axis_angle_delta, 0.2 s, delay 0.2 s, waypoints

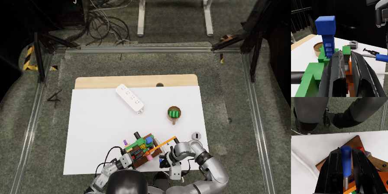R 132 -117 183, -30 43 -85, 1 89 45, 13. L 195 -27 228, 49 -87 -9, -87 -49 -5, 9. Camera 65 -42 1196, 38 0 -92, -3 -100 -1

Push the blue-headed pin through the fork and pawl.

right position: -1.4 2.0 1.3; rotation: -0.33 -0.27 0.90 18.2; gripper: 0.0
left position: 0.0 0.0 -0.1; rotation: -0.35 -0.66 0.66 0.5; gripper: 0.0
